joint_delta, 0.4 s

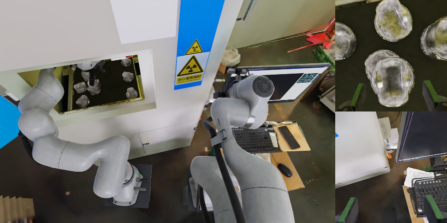R joints -2 -63 -7 -162 -3 127 -6, 349 -279 626, 46 1 -89, 3 -100 0, 86. L joints -95 -72 89 -106 89 85 -116, 571 517 421, -3 33 -94, 99 13 1, 78. Camera -154 7 1365, 48 0 -88, 5 -100 2

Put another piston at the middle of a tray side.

L503501500498500500500499
